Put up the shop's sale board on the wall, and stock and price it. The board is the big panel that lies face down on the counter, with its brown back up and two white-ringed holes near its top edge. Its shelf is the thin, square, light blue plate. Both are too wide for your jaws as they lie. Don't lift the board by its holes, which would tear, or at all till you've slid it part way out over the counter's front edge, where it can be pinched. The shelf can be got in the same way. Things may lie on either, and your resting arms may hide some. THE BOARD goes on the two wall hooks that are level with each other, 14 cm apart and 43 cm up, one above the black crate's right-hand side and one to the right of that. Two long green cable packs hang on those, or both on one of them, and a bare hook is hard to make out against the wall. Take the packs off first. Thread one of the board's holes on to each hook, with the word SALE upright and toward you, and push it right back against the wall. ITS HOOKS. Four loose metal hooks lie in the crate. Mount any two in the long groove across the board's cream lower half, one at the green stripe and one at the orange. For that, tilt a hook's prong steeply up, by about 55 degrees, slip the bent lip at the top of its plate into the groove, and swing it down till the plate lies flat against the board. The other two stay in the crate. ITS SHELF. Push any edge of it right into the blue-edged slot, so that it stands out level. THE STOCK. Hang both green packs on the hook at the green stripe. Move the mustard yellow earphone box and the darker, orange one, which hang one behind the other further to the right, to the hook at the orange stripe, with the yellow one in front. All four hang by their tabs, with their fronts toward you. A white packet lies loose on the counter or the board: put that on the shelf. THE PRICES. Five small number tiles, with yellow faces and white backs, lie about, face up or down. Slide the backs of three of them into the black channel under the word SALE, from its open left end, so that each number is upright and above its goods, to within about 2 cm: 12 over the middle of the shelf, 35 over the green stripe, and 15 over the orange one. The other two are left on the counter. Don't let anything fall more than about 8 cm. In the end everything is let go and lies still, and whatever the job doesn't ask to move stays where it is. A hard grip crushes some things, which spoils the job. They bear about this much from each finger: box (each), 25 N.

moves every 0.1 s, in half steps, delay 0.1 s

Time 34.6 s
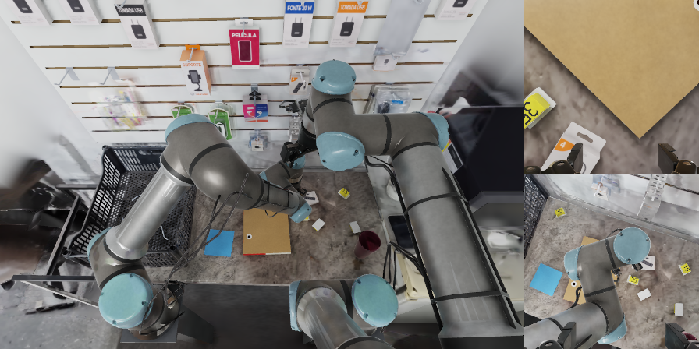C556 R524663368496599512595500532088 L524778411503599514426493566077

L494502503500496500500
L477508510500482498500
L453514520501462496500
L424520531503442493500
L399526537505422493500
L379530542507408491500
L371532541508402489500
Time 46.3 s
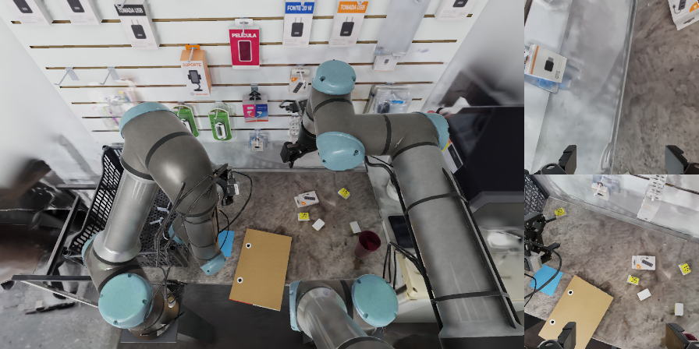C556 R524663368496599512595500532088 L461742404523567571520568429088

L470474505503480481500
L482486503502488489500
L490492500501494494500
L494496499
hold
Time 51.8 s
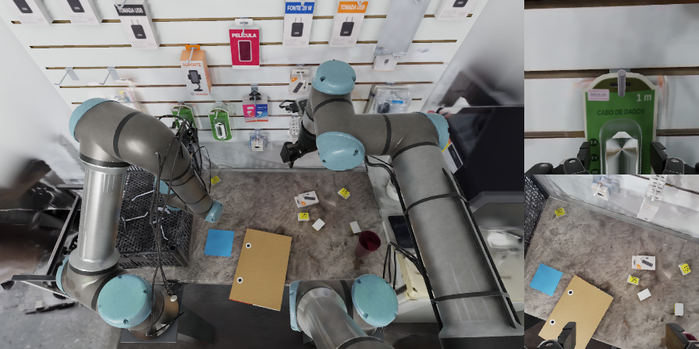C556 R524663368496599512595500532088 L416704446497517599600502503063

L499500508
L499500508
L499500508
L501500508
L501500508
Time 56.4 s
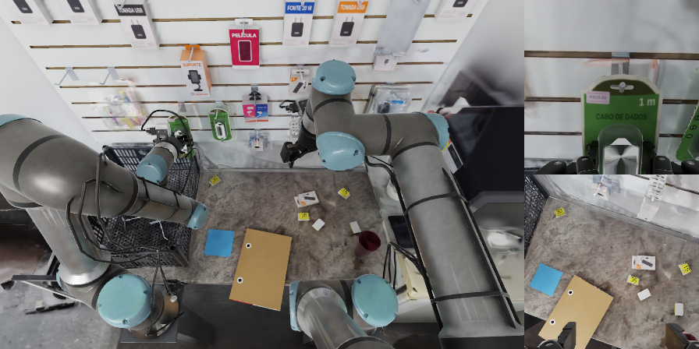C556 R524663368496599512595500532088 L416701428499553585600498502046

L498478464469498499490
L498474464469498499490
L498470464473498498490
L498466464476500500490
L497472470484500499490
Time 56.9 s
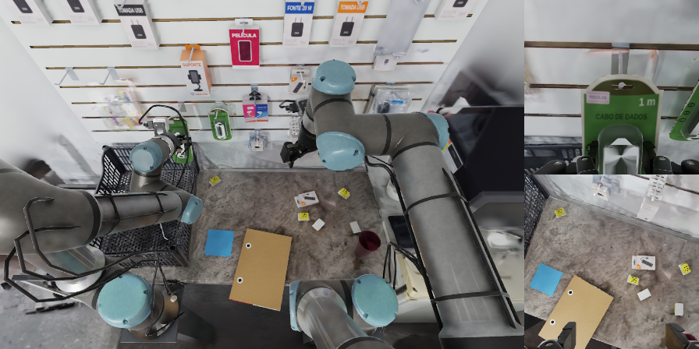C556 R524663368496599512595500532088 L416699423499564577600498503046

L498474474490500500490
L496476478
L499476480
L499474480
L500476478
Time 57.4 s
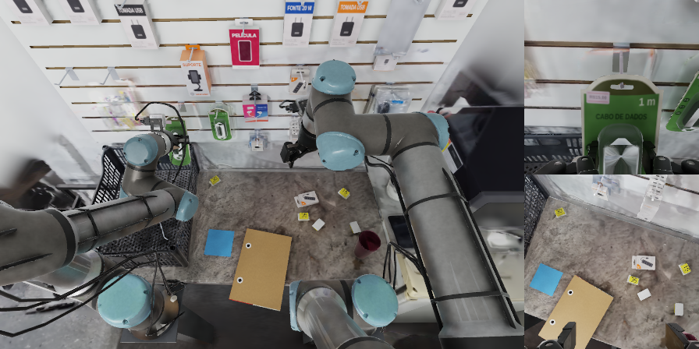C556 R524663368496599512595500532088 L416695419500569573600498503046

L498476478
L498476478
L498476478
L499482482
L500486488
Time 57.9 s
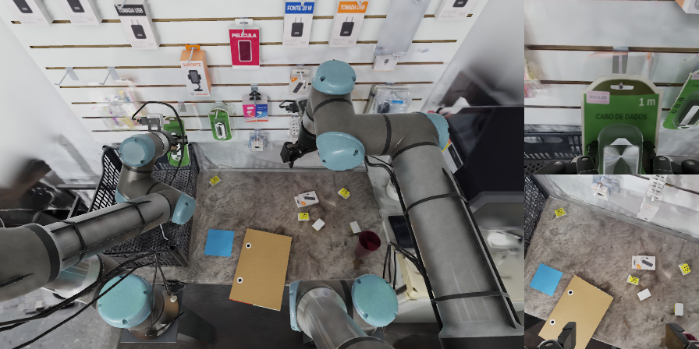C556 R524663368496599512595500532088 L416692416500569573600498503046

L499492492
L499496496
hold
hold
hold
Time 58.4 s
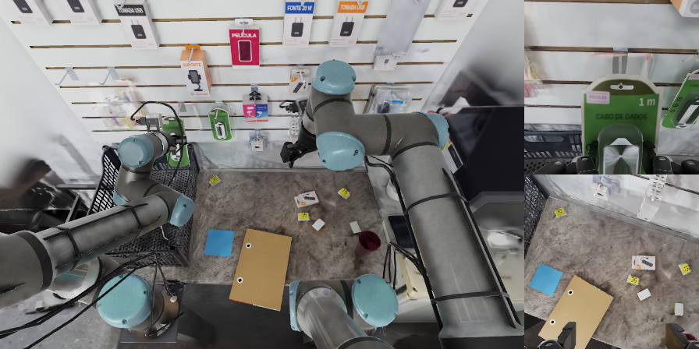C556 R524663368496599512595500532088 L416691414499569573600498503046

hold
L511506494497504505490
L539530479489520520490
L578560455479542544490
L614590427469568570490
L639614396462592593490
L646624373459612610490
L637620360460622618490
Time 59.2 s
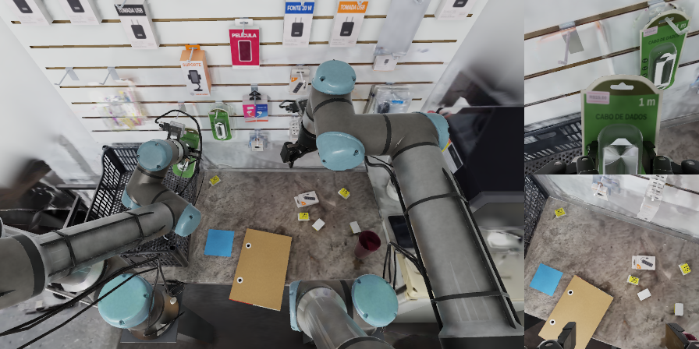C556 R524663368496599512595500532088 L428700407498576564595522478046

L617606361464622617490
L592586378471612606490
L564560405479588582490
L538538437487560555490
L521522464493534534490
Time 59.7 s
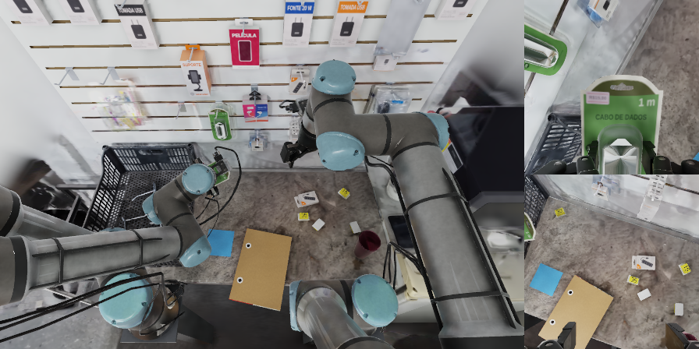C556 R524663368496599512595500532088 L445715388487583554544554428046

L511510482497518517490
L505506491499508508490
L501502496
hold
hold
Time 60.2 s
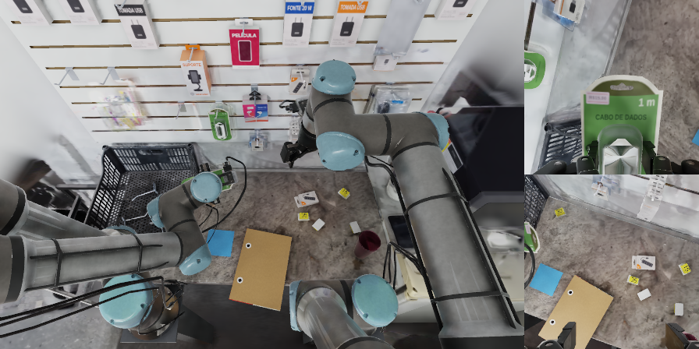C556 R524663368496599512595500532088 L447717384484583554529556423046

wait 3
L503506504496500501490
L509520509491502506490
L519546517482506511490
L531578529470510515490
L539616538458514519490
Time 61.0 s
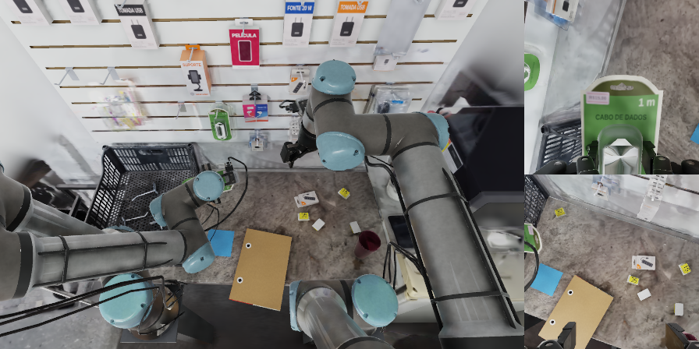C556 R524663368496599512595500532088 L448720385482584551526554420046

L540654548447518521490
L537690553440520520490
L527722554436522516490
L517742552433520513490
L503750544436520506490
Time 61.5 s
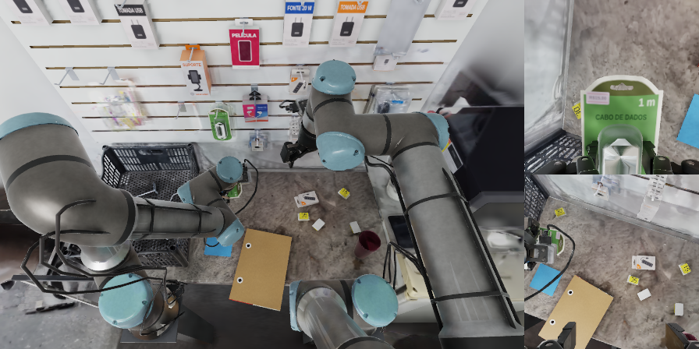C556 R524663368496599512595500532088 L453742392477593530514533407046

L493740534442518503490
L485712523451514500490
L486664512463510498490
L489610506475506498490
L492564503486504498490
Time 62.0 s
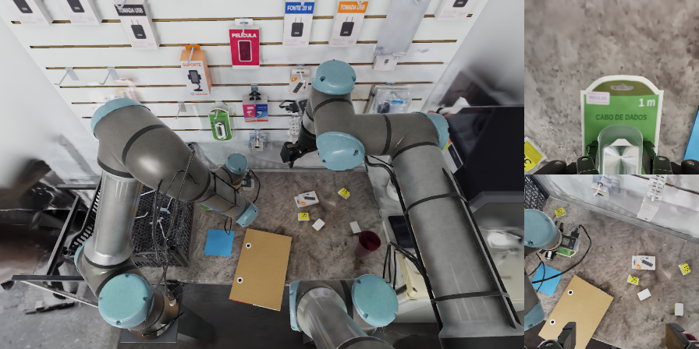C556 R524663368496599512595500532088 L453777397477597503504504400046

L496534503494502499490
L498516502
L498508502
L500504502
L500504502
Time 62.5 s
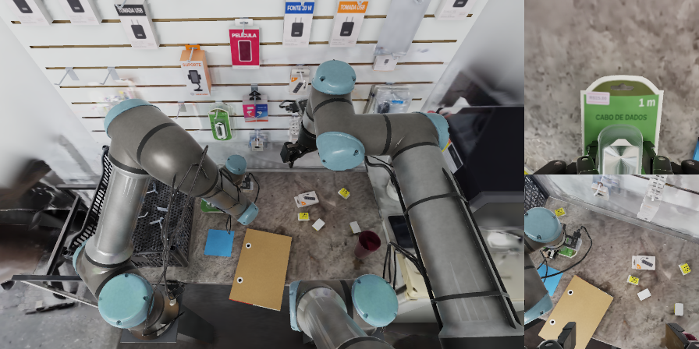C556 R524663368496599512595500532088 L452781397477597501503502400046

L500502500
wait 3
L500518500
L500552500
L500570498
L500562500
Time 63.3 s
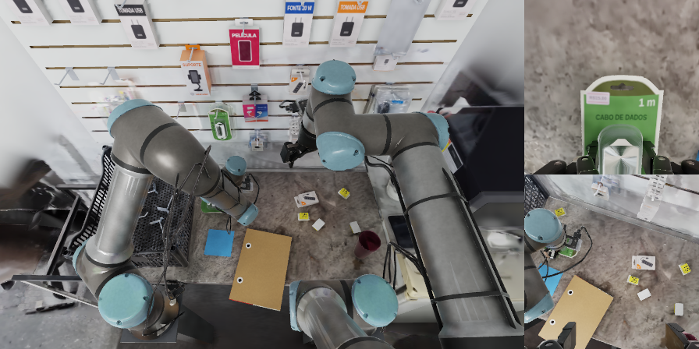C556 R524663368496599512595500532088 L452784397477597501504502400046

L500544500
L500526500
L500512500
L500506500
hold
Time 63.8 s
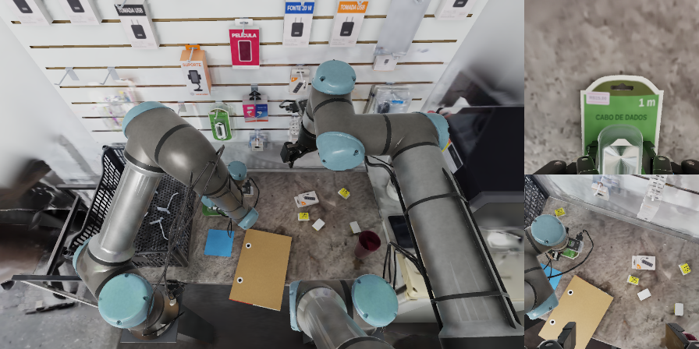C556 R524663368496599512595500532088 L452791397477597501504502400046

hold
L500494500
L500494500
L500494500
L500494500
L500496500
hold
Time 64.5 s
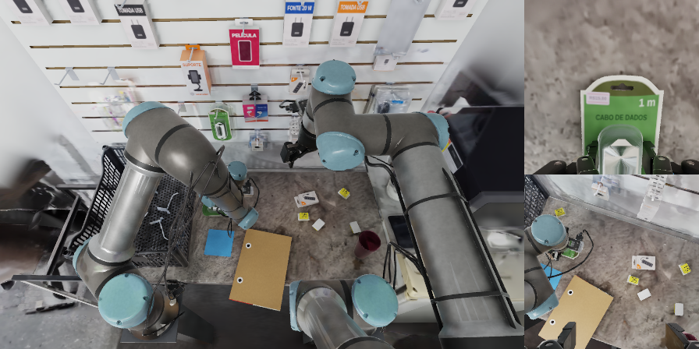C556 R524663368496599512595500532088 L452790397477597501504502400046

hold
hold
hold
L500502500500500500517
L500502502500500500517
L500502502500500500517
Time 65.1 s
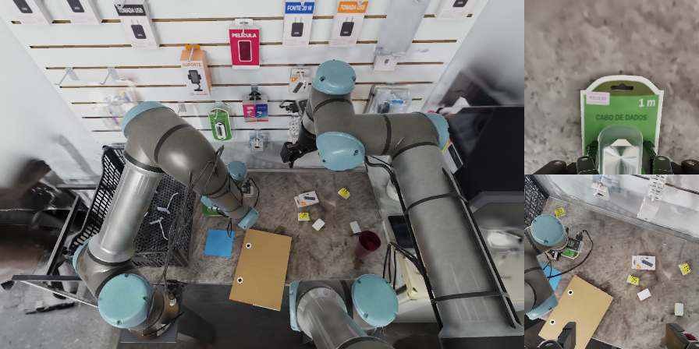C556 R524663368496599512595500532088 L452790397477597501504502400046

L500502502500500500517
L500502500500500500515
hold
hold
hold
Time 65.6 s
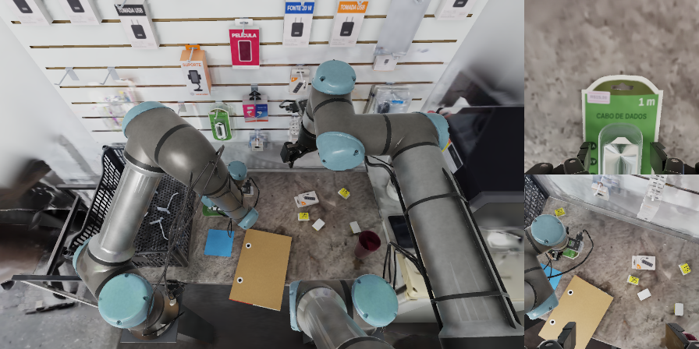C556 R524663368496599512595500532088 L452790397477597501504502400063

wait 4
L500488500
L500476500
L500464500
L502454502
L502462500
L500460500
L500460500
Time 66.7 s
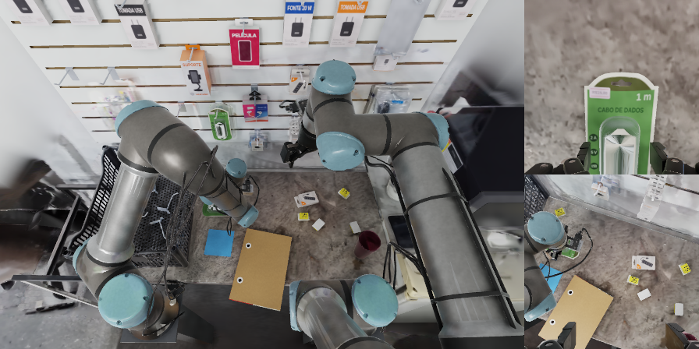C556 R524663368496599512595500532088 L452786397477597501504502400063

L500468500
L500476500
L502484500
L502490500
L502494502
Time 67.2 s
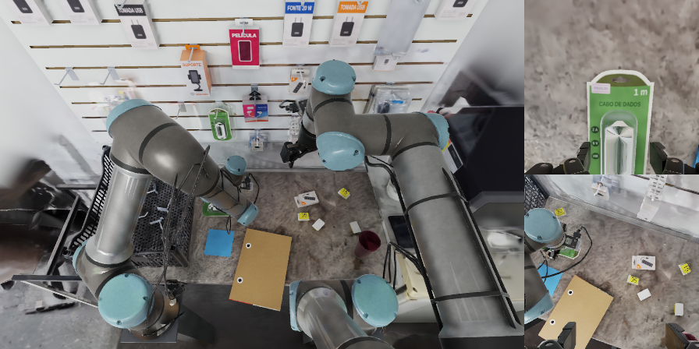C556 R524663368496599512595500532088 L452782397477597501504502400063

L502498502
hold
hold
hold
hold
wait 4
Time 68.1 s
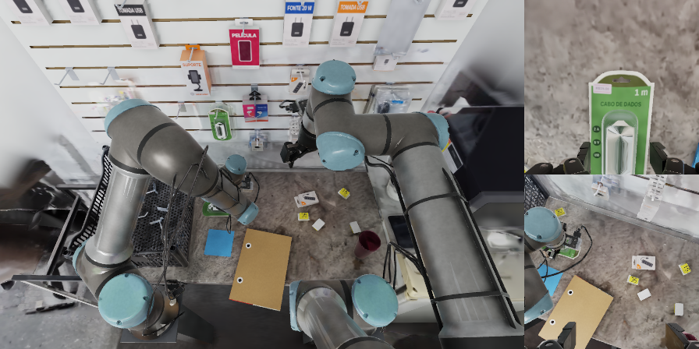C556 R524663368496599512595500532088 L452781397477597501504502400063

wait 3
L500498502502498500500
L502490512510496496500
L504476526523492494500
L509458541537486490500
L513434555552480483500
L515410565565474477500
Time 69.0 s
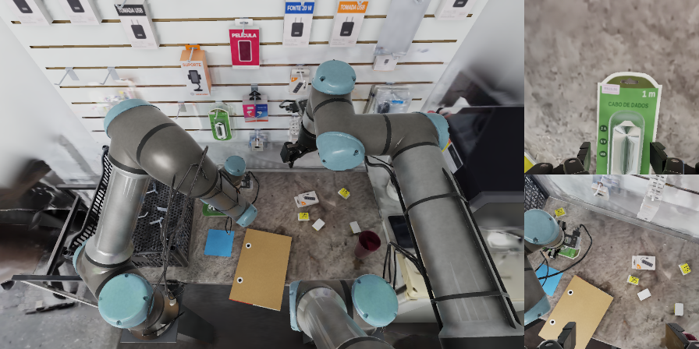C556 R524663368496599512595500532088 L453779399479597508507509401063

L514386571574468470500
L509362569581462465500
L504342564584458458500
L496328553583456452500
L489322542579458449500
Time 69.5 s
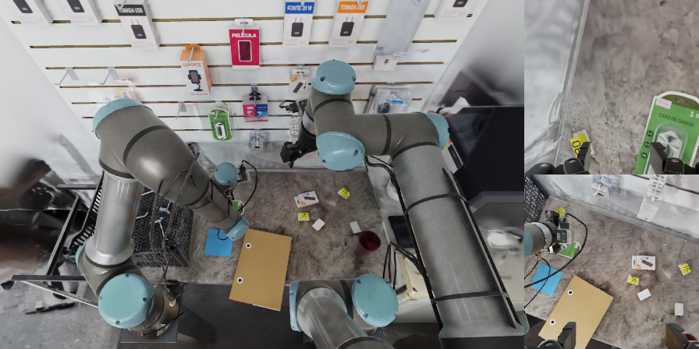C556 R524663368496599512595500532088 L455760411490589545530546416063

L480326530573460448500
L477340518563464451500
L475362510550470457500
L478396504537478468500
L484430501523486478500
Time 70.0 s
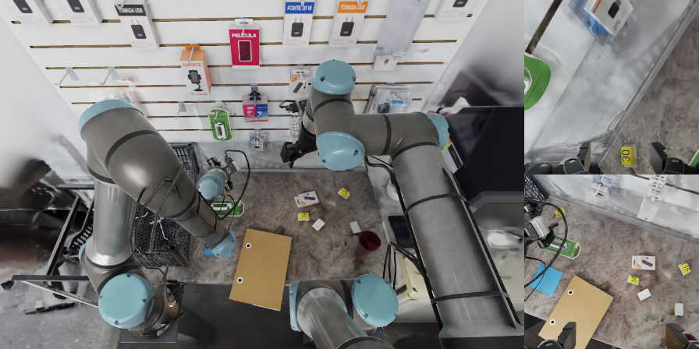C556 R524663368496599512595500532088 L452737414499570571557559443063

L490458500514492486500
L494478499507496493500
L496488501
L498494500
hold
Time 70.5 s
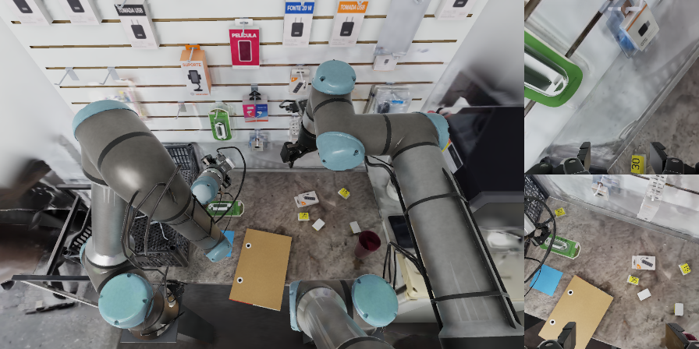C556 R524663368496599512595500532088 L451732414500566575562559448063

hold
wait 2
L503496506504498497500
L509482519510492488500
L516460536520484474500
L523436555532476458500
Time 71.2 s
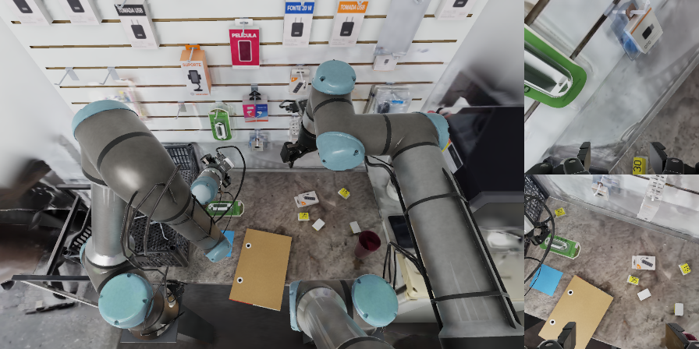C556 R524663368496599512595500532088 L451730415501564577564559450063

L525412569543468440500
L523396577551462427500
L516386574555458416500
L505384568558458410500
L493390556556460408500
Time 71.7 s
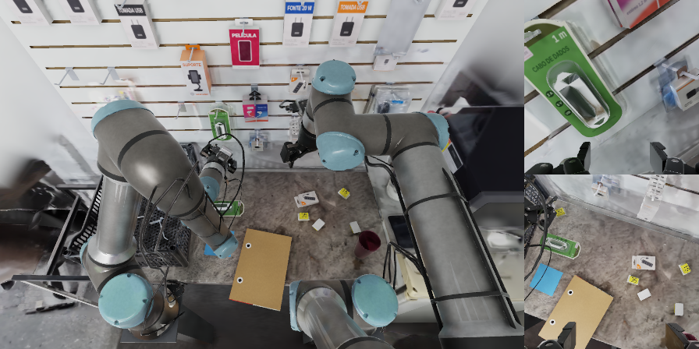C556 R524663368496599512595500532088 L454717425504545589586544474063

L485404543551464413500
L480422530542470424500
L481446519531478442500
L485468510520486462500
L491484506513492478500
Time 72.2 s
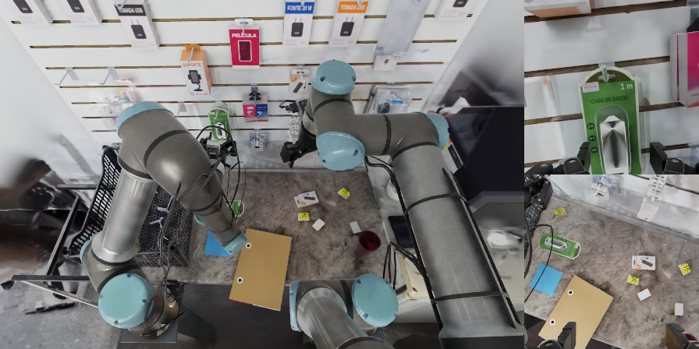C556 R524663368496599512595500532088 L452703431500519598600505499063

L496494503506496489500
L498498502503498495500
hold
hold
hold
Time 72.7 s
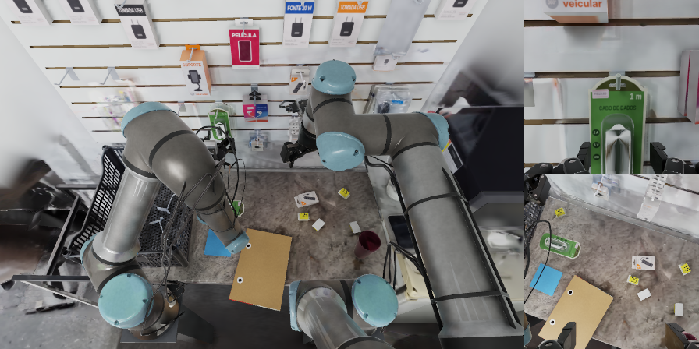C556 R524663368496599512595500532088 L452701432499516599600500501063

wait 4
L500502510
L499504518500498500500
L500506522
L496506527
L497506529
L497506529500496500500
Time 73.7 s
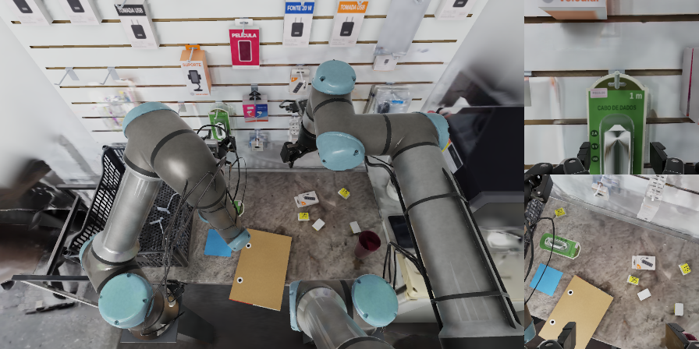C556 R524663368496599512595500532088 L452702434499516599600500501063

L496504527
L496504525
L498502523
L497502521
L497502519
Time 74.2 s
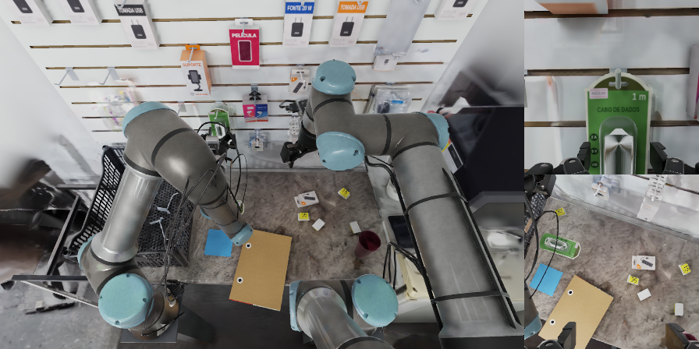C556 R524663368496599512595500532088 L452703438497516599600500503063

L497502517
L497502517
L498500514
L498500512
L498500511
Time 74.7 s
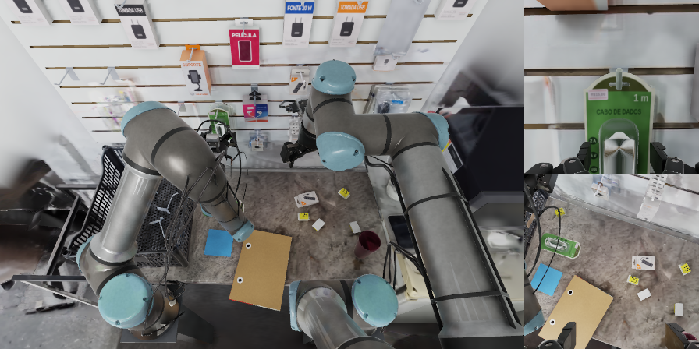C556 R524663368496599512595500532088 L452703441497516599600500503063

L498500511
L498500511
L498500511
L497500509
L497500509
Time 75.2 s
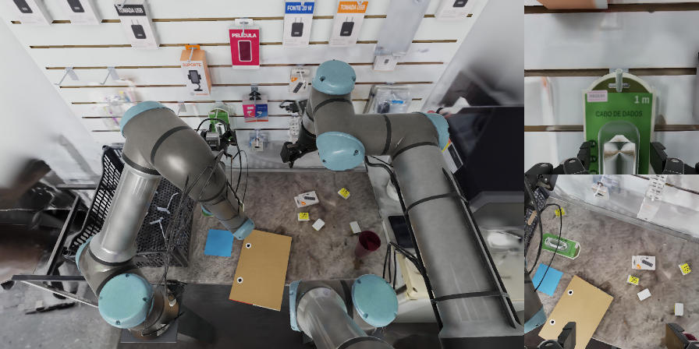C556 R524663368496599512595500532088 L452703442497516599600500503063

L497500509
L497500509
L497500509
L497500509
L497500509
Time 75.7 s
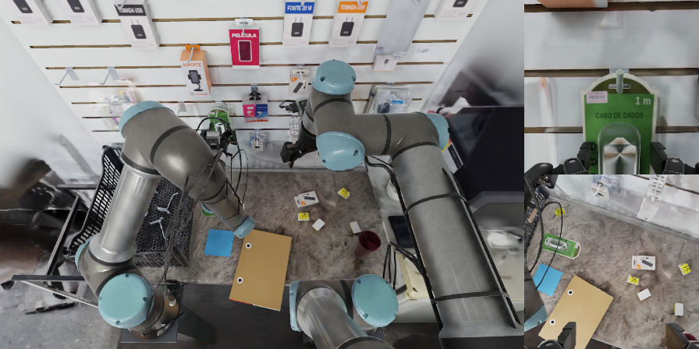C556 R524663368496599512595500532088 L451703443497516599600500503063

L497500509
L497500507498498500460
L499500504498498500460
L498500502500498500460
L498496500
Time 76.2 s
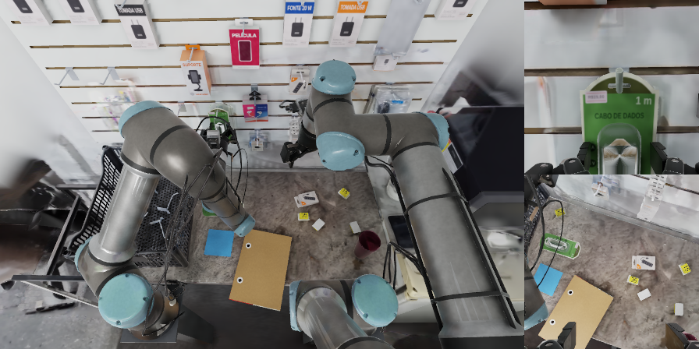C556 R524663368496599512595500532088 L451704444497517599600501503049

L498496500500500500460
L498496500500500500460
L500496500500500500460
L500498500500500500460
hold
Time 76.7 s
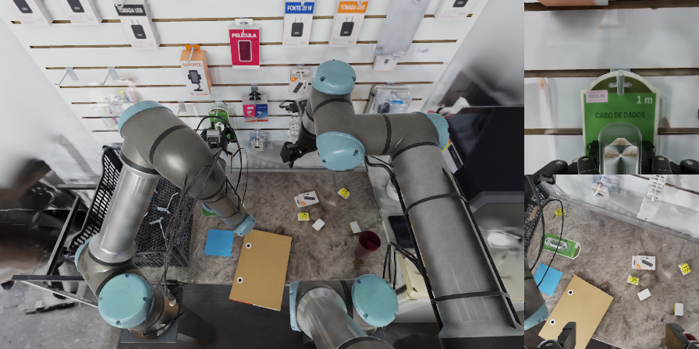C556 R524663368496599512595500532088 L451703444496517599600501504044

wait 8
L500502498
L500500488500502500490
L501500480
L501500469492504499490
L502498461482504499490
L501496457475502498490
L503496453469502499490
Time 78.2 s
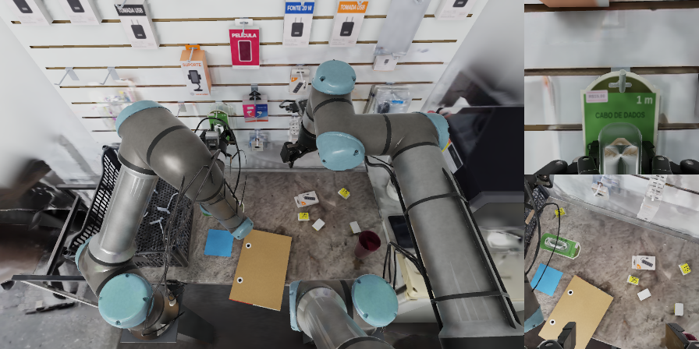C556 R524663368496599512595500532088 L451703441497520598600501503044

L502496451465500500490
L503496453465500500490
L500494451465500500490
L500494451465500500490
L500494451465500500490
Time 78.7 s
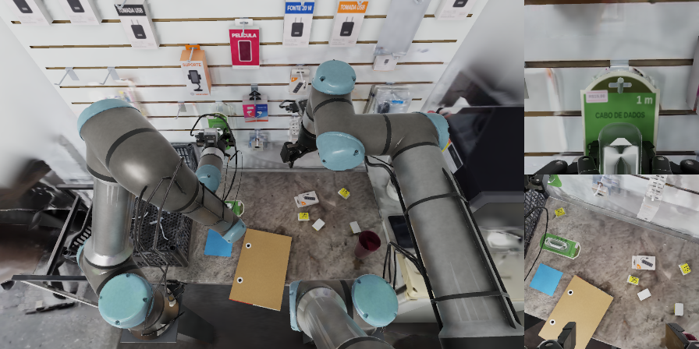C556 R524663368496599512595500532088 L451703434498536593600501502044

L501494453465500500490
L501492455467500499490
L500490460467500499490
L500486462469500499490
L500480462469500499490
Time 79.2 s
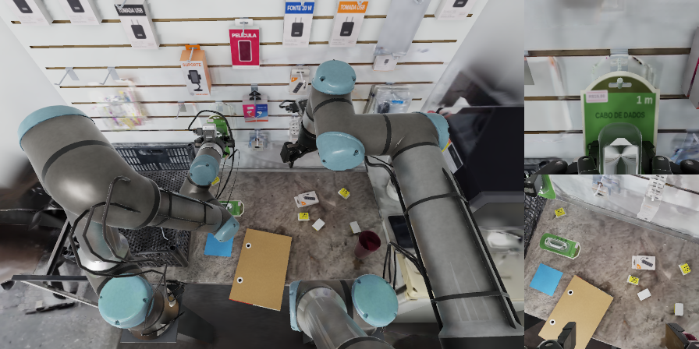C556 R524663368496599512595500532088 L451701427498553585600501502044

L498476462469500499490
L498472462473500498490
L496470462476500500490
L497474470482500499490
L497476472488500500490
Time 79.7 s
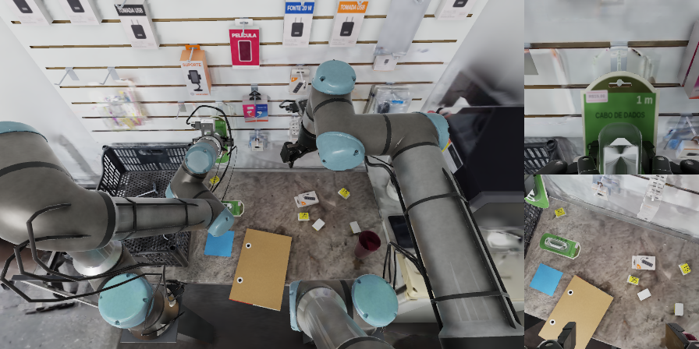C556 R524663368496599512595500532088 L451698422498564577600501502044

L498476476494500499490
L498476476
L500476476
L498478476
L498478476
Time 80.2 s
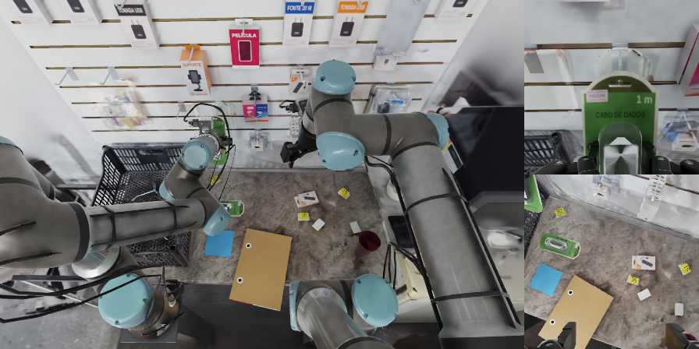C556 R524663368496599512595500532088 L451695418498567575600501502044

L498480476
L498480476
L499484482
L500488488
L501492492
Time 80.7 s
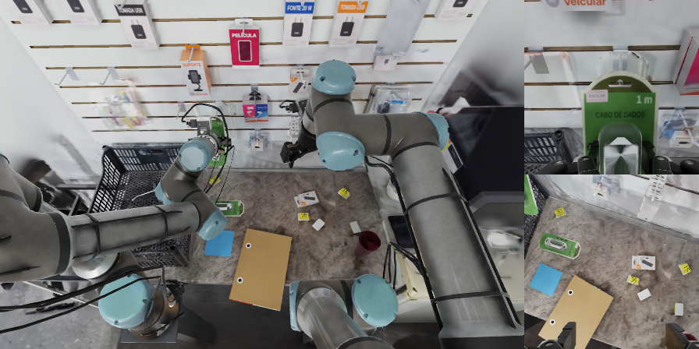C556 R524663368496599512595500532088 L450692415498567575600501502044

L501496496
hold
hold
hold
hold
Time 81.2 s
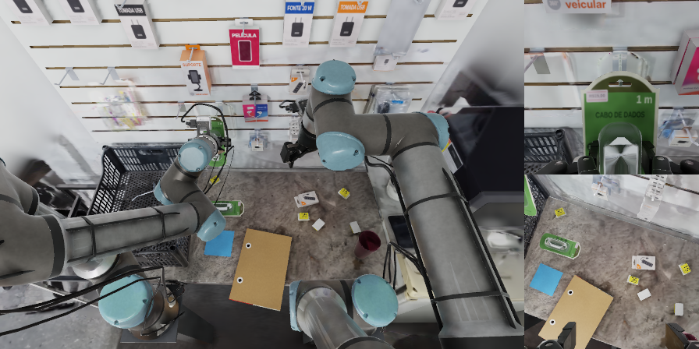C556 R524663368496599512595500532088 L451691414498567574600501501044

hold
L518528485495510519490
L547576454487532555490
L559598438484542574490
L552586445484538565490
L536562460490528548490
L520534476495516529490
L510518488496508515490
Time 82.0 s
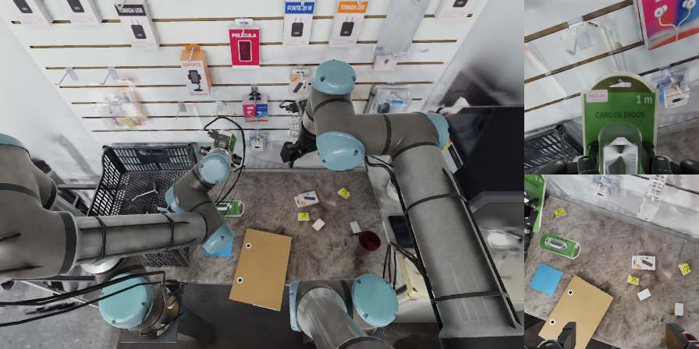C556 R524663368496599512595500532088 L457702408491570571595528485044

L503510495499504506490
L502506498
hold
hold
hold
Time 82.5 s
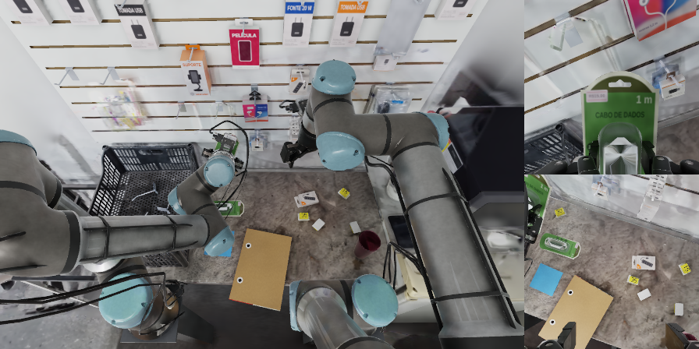C556 R524663368496599512595500532088 L458704406489570571593532482044

hold
hold
L504504501498502502490
L521520503491510509490
L547546503481520519490
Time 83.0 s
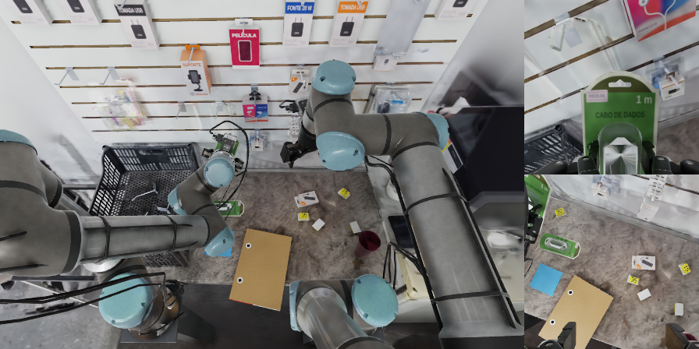C556 R524663368496599512595500532088 L459704406490570571593532482044

L575578502469534531490
L603614499456548542490
L625648494447562549490
L639680484438574553490
L646706474430584554490
